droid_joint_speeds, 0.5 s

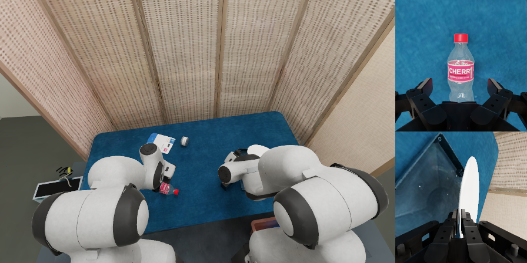R joints -2 -8 15 -160 -88 138 10, 413 -273 156, 46 -61 -64, 37 -53 76, 6. L joints -10 -8 6 -163 2 155 62, 365 224 110, 0 0 -100, -93 38 0, 85. Camera -86 32 1099, 62 -1 -79, -6 -100 -3

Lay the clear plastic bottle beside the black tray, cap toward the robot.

[-0.02, 0.05, 0.00, 0.01, -0.08, 0.00, 0.06, 1.00, 0.00, 0.00, 0.00, 0.00, 0.00, 0.00, 0.00, 0.00]
